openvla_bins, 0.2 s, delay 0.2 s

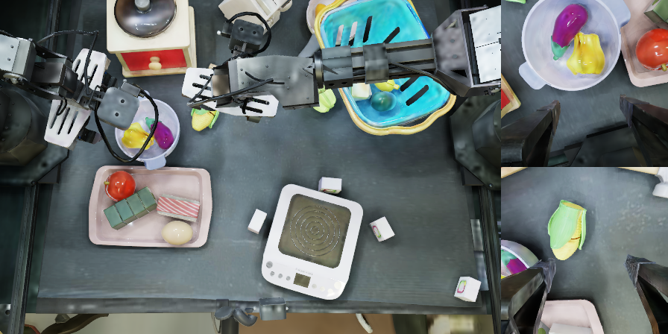R -47 -108 801, -14 0 99, 96 24 14, 61. L -245 -83 763, 20 23 95, -32 93 -16, 55. Camera 848, 1 -25 -97

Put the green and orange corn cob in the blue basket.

122 127 131 119 134 140 255 128 128 128 128 128 128 225
